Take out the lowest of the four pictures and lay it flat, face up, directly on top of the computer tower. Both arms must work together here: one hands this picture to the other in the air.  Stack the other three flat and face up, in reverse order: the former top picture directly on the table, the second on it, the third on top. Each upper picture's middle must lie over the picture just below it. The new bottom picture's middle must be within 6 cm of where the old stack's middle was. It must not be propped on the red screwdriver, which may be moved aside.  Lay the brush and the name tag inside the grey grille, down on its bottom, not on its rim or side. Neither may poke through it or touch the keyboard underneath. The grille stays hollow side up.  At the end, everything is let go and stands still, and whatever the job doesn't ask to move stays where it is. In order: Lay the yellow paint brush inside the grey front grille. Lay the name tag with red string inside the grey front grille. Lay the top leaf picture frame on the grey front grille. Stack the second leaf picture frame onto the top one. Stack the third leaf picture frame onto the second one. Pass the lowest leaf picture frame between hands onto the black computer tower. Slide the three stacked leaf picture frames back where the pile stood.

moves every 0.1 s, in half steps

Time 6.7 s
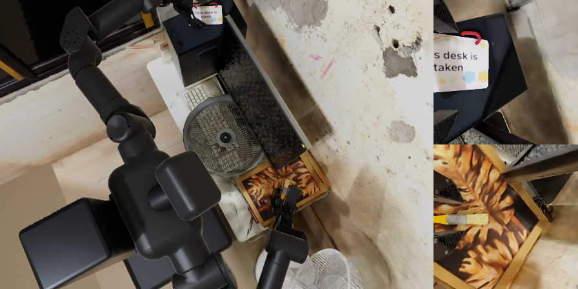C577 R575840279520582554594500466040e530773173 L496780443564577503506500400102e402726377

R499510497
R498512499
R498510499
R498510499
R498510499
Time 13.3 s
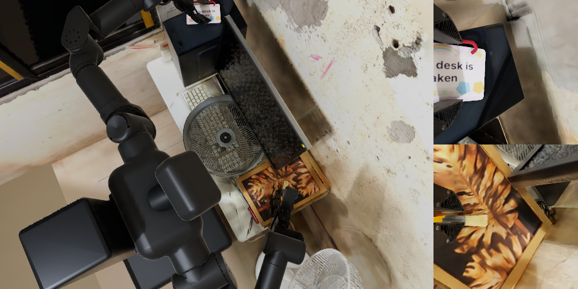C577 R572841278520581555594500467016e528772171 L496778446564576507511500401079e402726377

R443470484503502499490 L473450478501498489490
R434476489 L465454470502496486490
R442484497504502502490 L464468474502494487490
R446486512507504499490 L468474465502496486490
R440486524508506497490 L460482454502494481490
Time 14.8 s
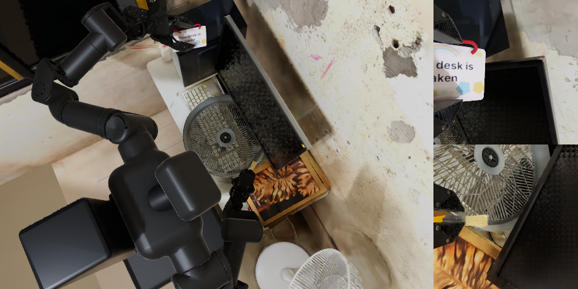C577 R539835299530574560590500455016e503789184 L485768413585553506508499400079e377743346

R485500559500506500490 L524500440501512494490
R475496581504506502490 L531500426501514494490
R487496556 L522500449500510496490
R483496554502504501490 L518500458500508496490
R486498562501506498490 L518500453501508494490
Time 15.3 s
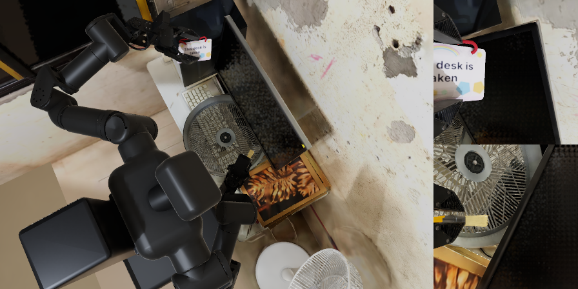C577 R535835313533574558587500451016e499794199 L490768400587549499499499400079e376746342

R476496579502506501490 L521500446501510494490
R483496554e511506547 L515500465500508496490
R486504553499502502490e518502546 L511498477501506498490
R494516559498504499490 L508498477501504498490
R486512566499506502490 L509500476
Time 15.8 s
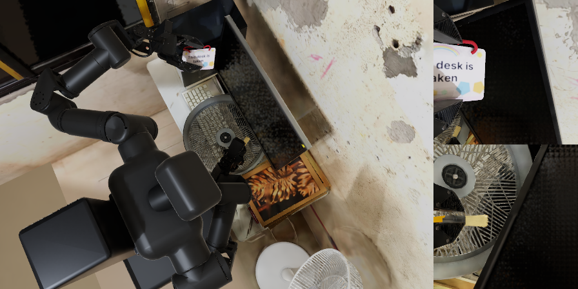C577 R530838327535575556585500447016e499796214 L493768393588547494494500400079e376747339

R489530557496504505490 L507500486
R495542548492502507490e524494556 L503500493
R499538535491502505490e535492543
R509532522493502501490
R506532516496500505490
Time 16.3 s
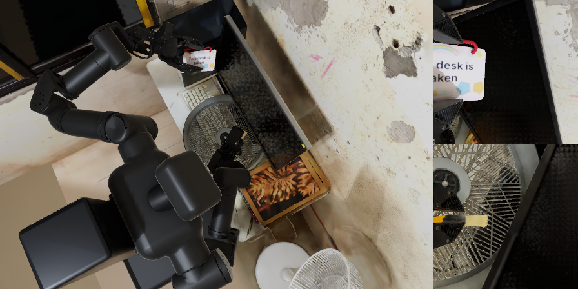C577 R529848335532580550584500446016e502795225 L493769391588547494493500400079e376747338

R506530512496500505490
R506520510e535494510
R506512507497500501490e538492505
R508512502
R509510504
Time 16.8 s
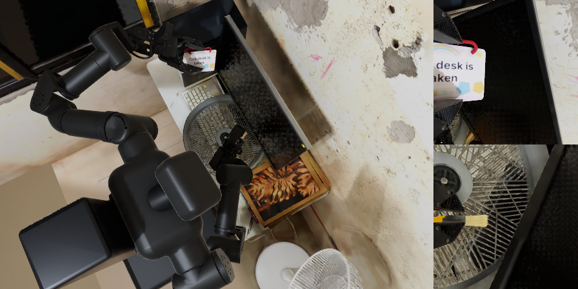C577 R529853337531582548584500446016e508794227 L493769391588547494493500400079e376747338

R503510504
R504508502e529494499
R503506504e536492499
R511504501
R505502503
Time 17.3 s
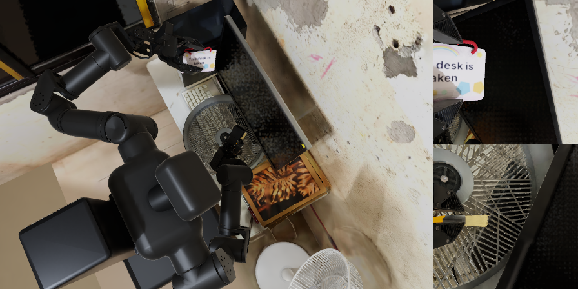C577 R529856337531582548584500446016e512793226 L493769391588547494493500400079e376747338

R503504504
R503504504500500500521e520494501
R502500501500500500521e520494501
R506498501500500500518
R504498502500500500507
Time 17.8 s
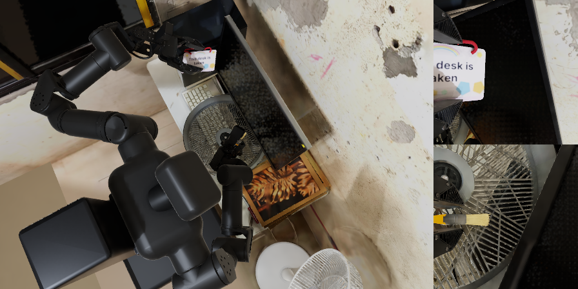C577 R529857337531583547584500446034e514792226 L493769391588547494493500400079e376747338

R503496504
R503496504
R503496504
R503496504
R503496504
R501496503
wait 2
R498486499
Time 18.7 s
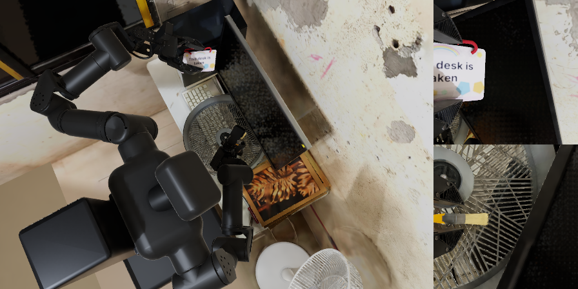C577 R529856337531583547584500446035e515792226 L493769391588547494493500400079e376747338

R497474496
R493450492 L501502498
R492436485 L502506496
R494450490e520496490 L501504498
R499456479504504502500e524496478 L502518490
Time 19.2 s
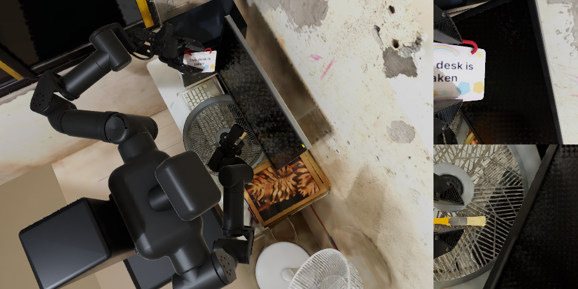C577 R527845335530583548584501446035e515792225 L493769391588547494493500400079e375747338

R502448463504506502500 L507532481
R498448468505504503500 L506534478
R502466459505508504500 L507542472498500504490
R507476444506512507500 L509556467500498504490
R508480437507512508500e505498429 L511562459498498504490
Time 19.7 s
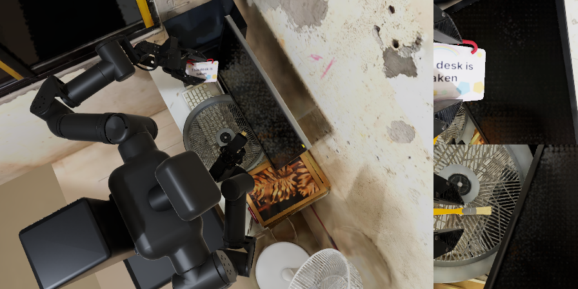C577 R528835324530582549580507440035e515792214 L495781385587549496495500400079e375749333

R508488431507512508500e505494420 L511562459498498504490
R511494426507514508500 L511564459
R509498425508514511500 L512564457498500504490
R507498448506510507500 L508544469
R508498446506510507500 L510542469498498504490
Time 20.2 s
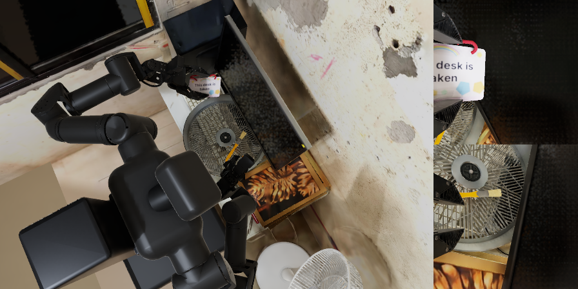C577 R530833308530580552572516433035e514790195 L498795376586551497497500400079e374751329

R508494437507512508500 L513554468500496504490
R513498422506516510500e471474411 L513564458497498505490
R505500447506510507500e473482441 L510544469
R507502448506510507500 L514542471498498508490
R508498442506514510500 L517554473499494511490
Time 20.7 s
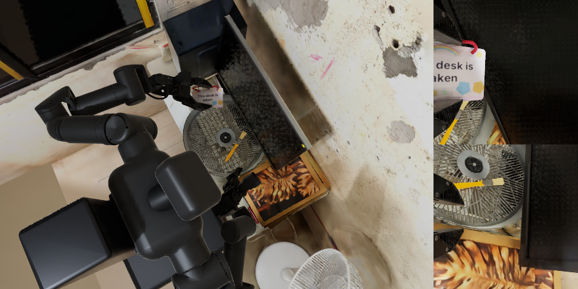C577 R533832295530579554564525427035e510785179 L501808370583556500501499400079e375753329

R512500428506516510500 L523562462499494511490
R505500452506510507500 L516542472498496508490
R507504457506512507500 L518540471498498510490
R509504458509514509500 L524552474500494513490
R511508448508516511500 L528560465499492515490
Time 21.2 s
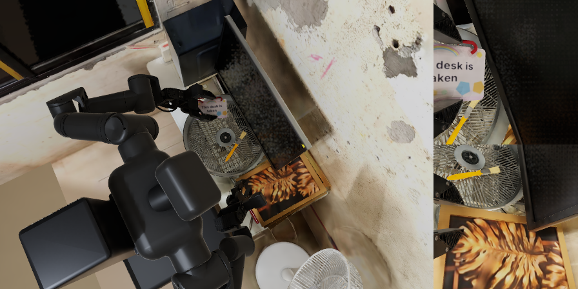C577 R535832283530577556552536423035e506776165 L505822363575565506508499400079e380759333

R505506461503512508500 L522538473498496508490
R507508468505512509510 L523538475498498508490
R510508469511516510510 L521556479500494513490
R514514462510520511507e466472468 L524566472499492515490
R505514471505512509500e474484481 L519540478498496508490
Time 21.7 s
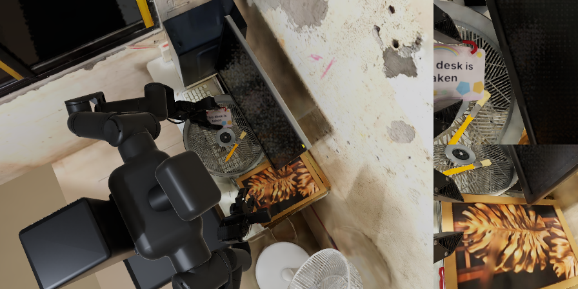C577 R538833275531576558539545420044e501769157 L510834357568573509513500401079e388769335

R508512473506514510506 L517544484497498505490
R513512468510518511506 L514560489499496506490
R512516461509520513505 L514570485498496508490
R515518454512524517507 L512570488
R518520449516528518506 L510572494501498503490
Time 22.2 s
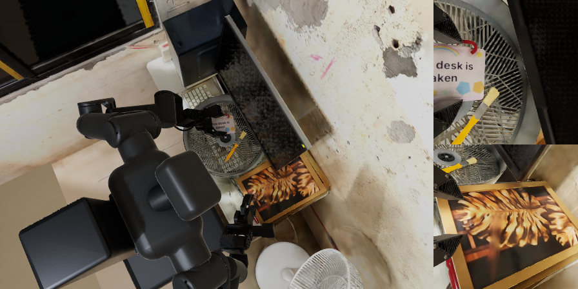C577 R541836268533572561518558421052e496763152 L513849354564576510516500401079e394776335

R521524441516530518509 L503560495
R519524442515530520507 L502542496
R520524443513530519510 L501524503
R521522446516530518507e460480492 L499516502
R519522445516530518510e459482494 L502506501500500500518
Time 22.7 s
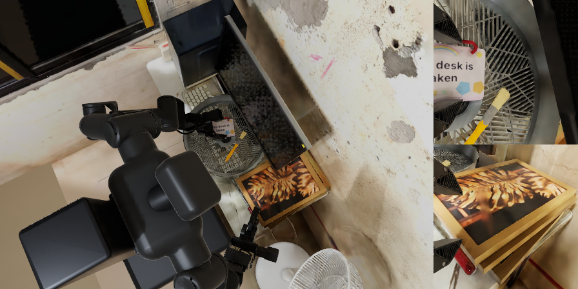C577 R546840256536569563487570430064e488757148 L513857353564576511516500401080e396778334

R520522443516530518507 L502502501500500500518
R515514463508518511505 L499502502500500500515
R516516472505514509507 L499502502500500500507
R517516479508516511506
R515518478507514508500
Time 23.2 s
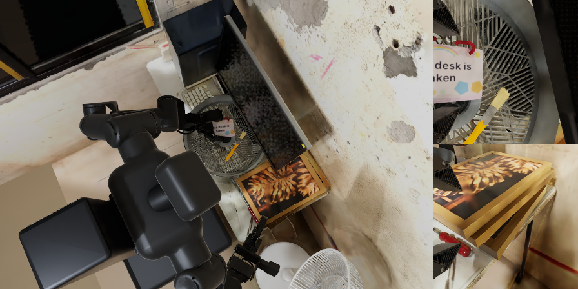C577 R550845248539567563468574440074e484755148 L513857353564576511516500401096e396778334

R512518488505508504500
R512518494503506504500
R512514499504506502500
R506510501
R502508501501502503500
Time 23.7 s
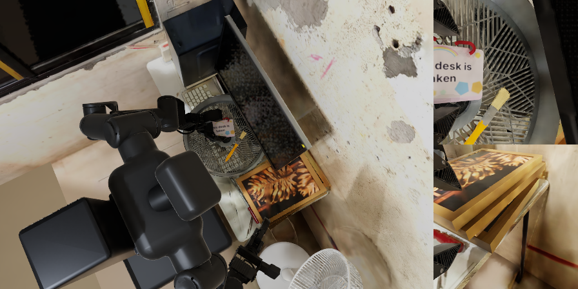C577 R552848247541567562464575444075e483758149 L513857353564576511516500401096e396778334

R503508504
R503508504
R503510504
R503508504
R501504503
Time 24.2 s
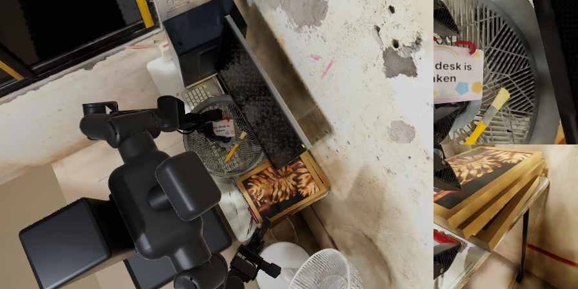C577 R553850247540567562463574444075e484759150 L513857353564576511516500401096e396778334

Re491506505
Re491504505
hold
hold
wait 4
R501510498 L496488498
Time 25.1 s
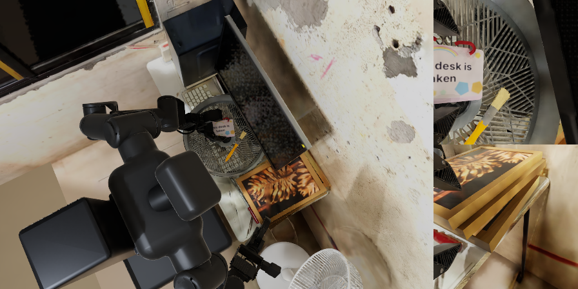C577 R553850247540567562463574444075e483760150 L513857353564576511516500401096e396777334

R501518498 L492474498
R497522496 L488462503500502500493
R495522496 L484456510501502498493
R491518487 L482472525502504496474
R485514480 L481490535500506496477
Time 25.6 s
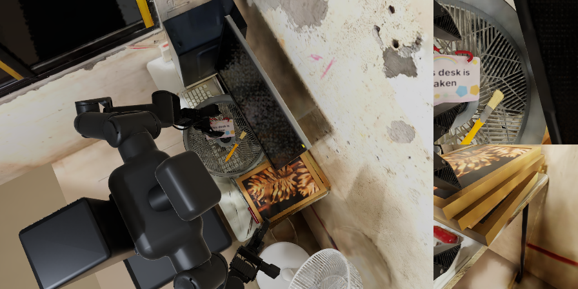C577 R553854246541566563464575445076e483760151 L511849356566575509514500401081e392773336

R480514468 L479500545500508496462
R476516462 L479502548502508496473
R474514457 L478504547502506496462
R470514455 L479504545502506496473
R470514455 L479506545501506498463
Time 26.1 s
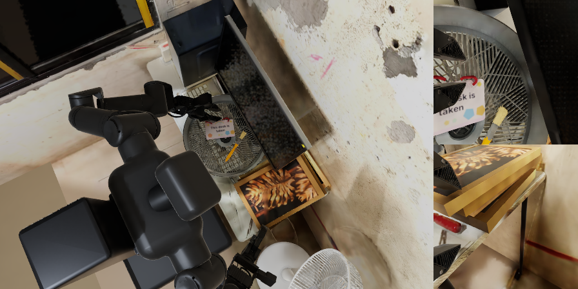C577 R550854239542565564465576445077e481755148 L506849367570571504507499400029e389767341

R471514458 L483506541501506498474
R478514467 L489504528501504498484
R481514475e486490498 L490514515501502498494
R482514478e487492500 L495520506
R483512479 L495522502
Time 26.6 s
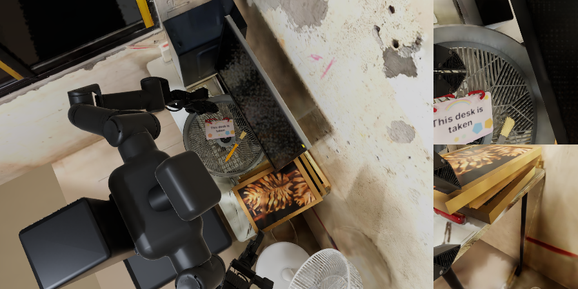C577 R547854234541565564465576445077e479752147 L504852373571570503504500400004e389766342

R486512482 L500512500
R489512486 L500510500
R490512489 L501510498
R490512489 L501512498
R491512491 L502512496
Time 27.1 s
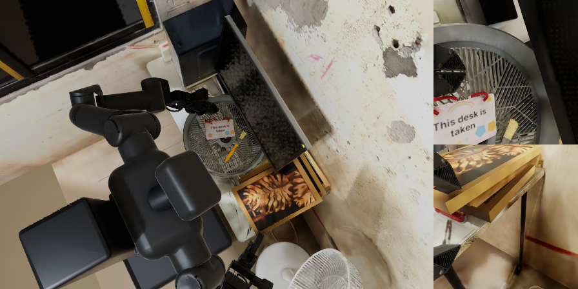C577 R547854234541565564464576445078e479751147 L504854373571570503504500400004e390767342

R491512491 L502508496
R491512491 L502506496
R491512491 L501506498
R491512491 L501506498
R491512491 L501502498
